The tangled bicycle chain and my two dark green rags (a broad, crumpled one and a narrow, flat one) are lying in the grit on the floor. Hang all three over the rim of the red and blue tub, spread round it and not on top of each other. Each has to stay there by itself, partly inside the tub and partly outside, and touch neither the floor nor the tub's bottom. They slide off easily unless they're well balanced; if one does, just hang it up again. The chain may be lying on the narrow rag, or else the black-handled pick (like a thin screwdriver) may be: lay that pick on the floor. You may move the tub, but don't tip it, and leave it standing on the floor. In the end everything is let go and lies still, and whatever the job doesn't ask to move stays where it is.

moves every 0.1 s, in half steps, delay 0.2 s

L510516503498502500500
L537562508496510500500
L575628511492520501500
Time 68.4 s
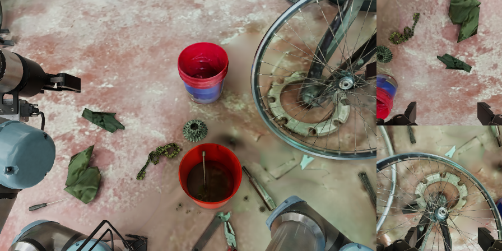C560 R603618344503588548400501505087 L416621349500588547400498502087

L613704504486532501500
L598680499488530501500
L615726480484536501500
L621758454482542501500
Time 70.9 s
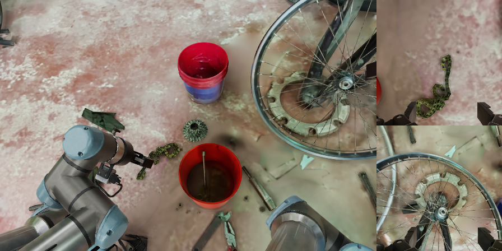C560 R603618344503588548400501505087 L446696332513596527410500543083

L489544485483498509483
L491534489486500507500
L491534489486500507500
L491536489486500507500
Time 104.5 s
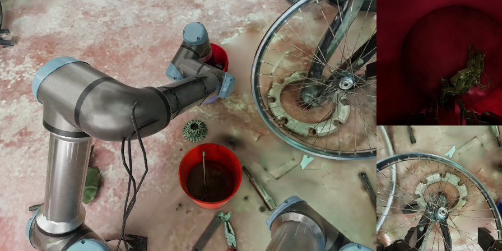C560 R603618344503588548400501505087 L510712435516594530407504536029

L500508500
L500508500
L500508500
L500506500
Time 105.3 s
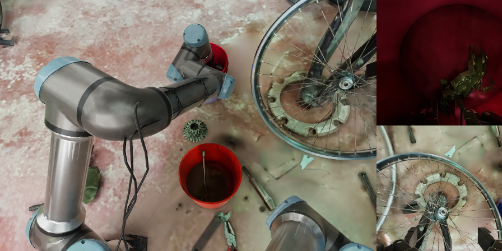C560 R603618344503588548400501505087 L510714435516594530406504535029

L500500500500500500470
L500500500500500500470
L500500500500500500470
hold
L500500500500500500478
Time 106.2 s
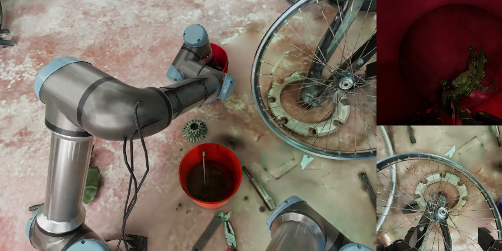C560 R603618344503588548400501505087 L510714435516594530406504535017

hold
hold
hold
hold
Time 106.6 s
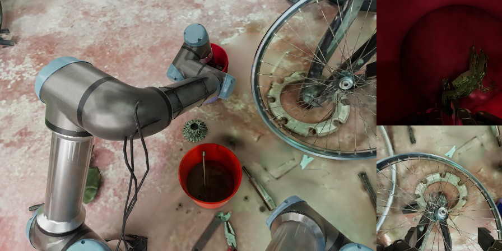C560 R603618344503588548400501505087 L510714435515594529406505535017

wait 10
L500486498
L498472496
L497458492498500502490
L497444492
L495438490496500502490
L495434490
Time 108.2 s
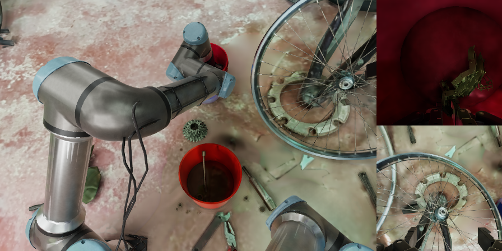C560 R603618344503588548400501505087 L510712435515594529406504535017

L491428487496500502490
L489424483494500502490
L484422477492500503490
L482420475492500503490
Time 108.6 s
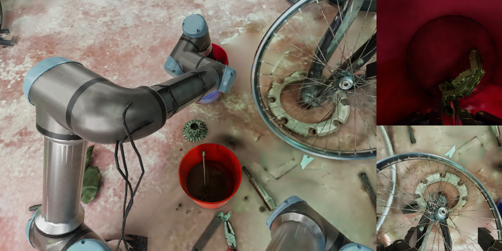C560 R603618344503588548400501505087 L509705434514595527406504535017

L480418473492500505490
L478418471492500505490
L485436479494500502490
L489454485
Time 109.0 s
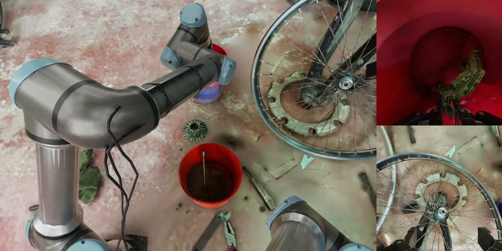C560 R603618344503588548400501505087 L507696430512596524406503534017

L493472492
L498482496
L498488500
L500490500
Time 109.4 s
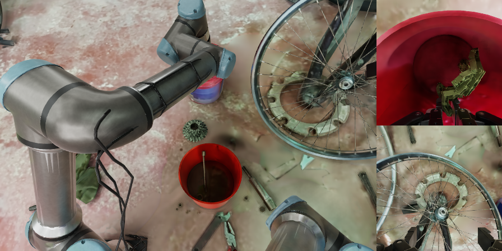C560 R603618344503588548400501505087 L505691428511597522406503534017

L500492502
L500496502
hold
hold
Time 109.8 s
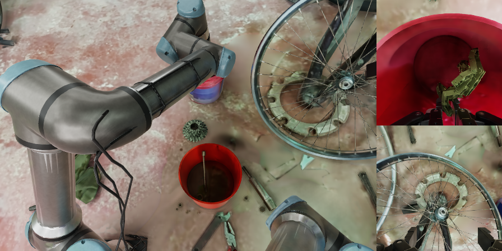C560 R603618344503588548400501505087 L505690428512597522406503534017

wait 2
L500470498498510502490
L500436496494518504490
L498406494492526507490
L495384492492530507490
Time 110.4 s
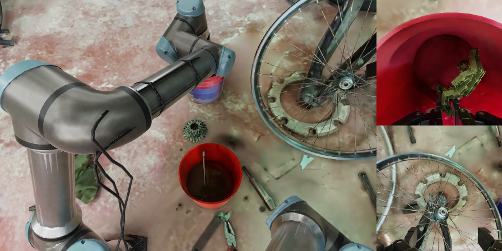C560 R603618344503588548400501505087 L505688428512597522407503535017

L495374492492532507490
L495368490492534507490
L491368491490536507490
L489366489490536507490
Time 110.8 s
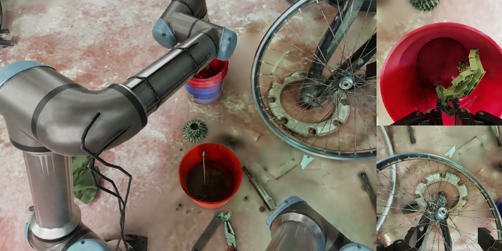C560 R603618344503588548400501505087 L505676428511598518411502546017

L475374482490540507490
L460384477490544507490
L454410475492544507490
L452434475494542506490
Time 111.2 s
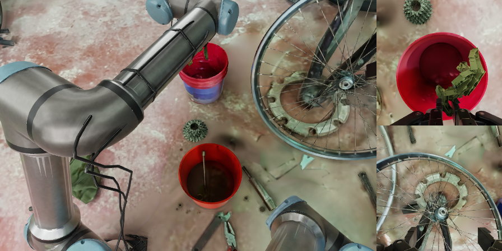C560 R603618344503588548400501505087 L503660427511599512419502559017

L454454475496540506490
L460468479496534506490
L460478479498532506490
L459486481498530506490
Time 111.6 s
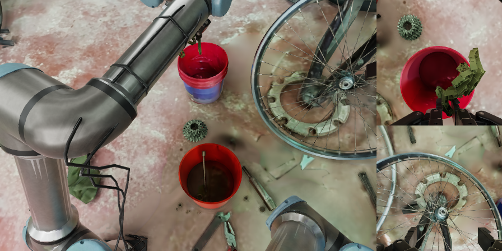C560 R603618344503588548400501505087 L498651424510599508431501572017

L456490479498530506490
L454494479498530506490
L461498481498526504490
L461498481498526504490
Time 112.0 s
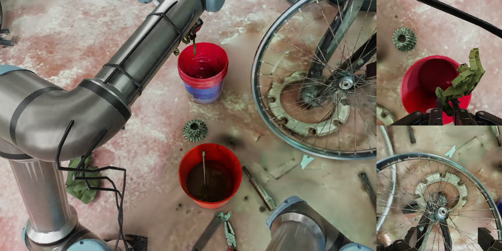C560 R603618344503588548400501505087 L493649422509599506441500581017

L459500481498524504490
L456500479498526504490
L454502479498526506490
L456502479498526506490
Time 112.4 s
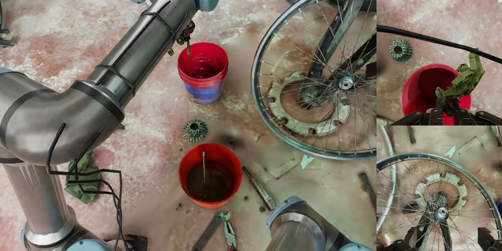C560 R603618344503588548400501505087 L488648419508600505450500587017

L456502479498526506490
L456502479498526504490
L454502479498526504490
L452502477498526504490
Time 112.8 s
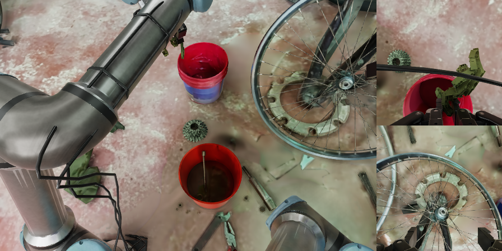C560 R603618344503588548400501505087 L483648417506600503460499592017

L456502479498526504490
L456506479498526506490
L456508479498528506490
L454510479498530506490
